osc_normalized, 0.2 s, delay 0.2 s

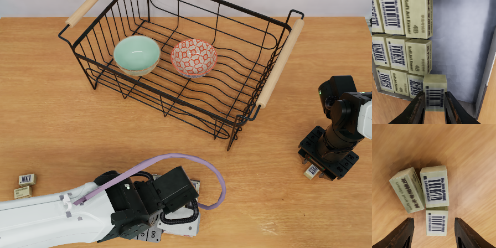R 281 -297 27, 1 0 -100, -73 -69 0, 40. L 184 56 37, 30 -6 -95, -94 14 -31, 20. Camera 0 -9 721, 49 0 -87, 0 -100 0

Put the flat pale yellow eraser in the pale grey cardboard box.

[0.000, 0.001, -0.002, 0.000, 0.000, 0.000, 0.13, 0.001, 0.005, 0.004, 0.000, 0.000, 0.000, 0.73]
